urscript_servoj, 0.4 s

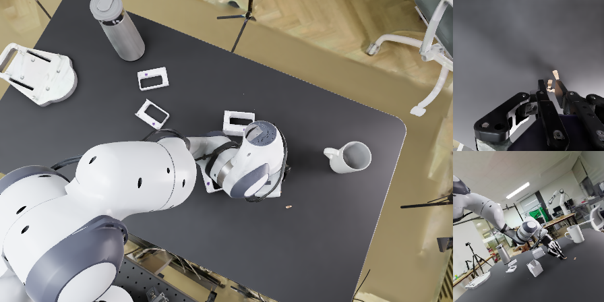R joints 15 44 -35 -115 7 149 91, 533 -260 20, -15 -32 -93, 94 -35 -3, 20. Camera 400 -163 964, 18 9 -98, 47 -88 0
servoj([0.2629, 0.7675, -0.6071, -2.0061, 0.1274, 2.5927, 1.5826])
rq_move(197)

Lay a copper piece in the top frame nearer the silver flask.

servoj([0.2843, 0.7675, -0.6286, -2.0273, 0.1190, 2.6246, 1.6041])
rq_move(196)
